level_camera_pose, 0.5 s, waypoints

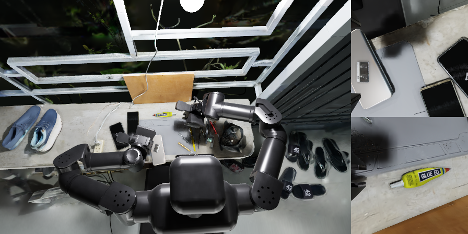R 56 1162 391, -41 90 13, 20 -5 98, 16. L -161 1106 182, -1 100 0, 28 0 96, 89. Camera 1216, 0 95 32, 100 0 0
R514791348459590513520495598016 L460776296499600500528500596089

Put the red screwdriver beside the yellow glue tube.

R543794339469590532573501568016 L460776296499600500528500596090
